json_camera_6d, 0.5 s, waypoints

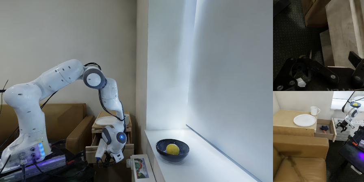R -232 524 1028, -41 70 58, 11 -60 79, 90. Camera 713, 1 -99 -13
{"arm": {"position": [-0.232, 0.524, 1.028], "rotation": [-0.906, -0.390, -0.166, 0.112, -0.597, 0.794], "gripper": 0.090}}

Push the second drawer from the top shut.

{"arm": {"position": [-0.222, 0.533, 1.036], "rotation": [-0.919, -0.366, -0.150, 0.114, -0.609, 0.785], "gripper": 0.090}}
